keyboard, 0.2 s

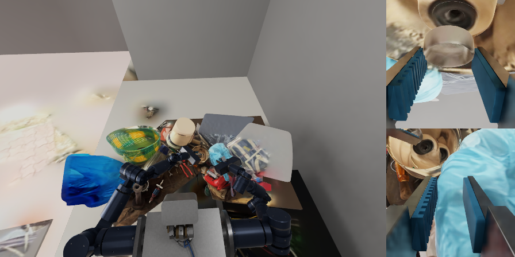R 183 1022 504, -33 70 63, 89 0 46, 19. L 42 1121 613, 55 69 47, -65 0 76, 33. Camera 1249, 0 79 62, 100 0 0

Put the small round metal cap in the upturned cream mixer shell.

R> x1 L> d2 f22 w4 x11
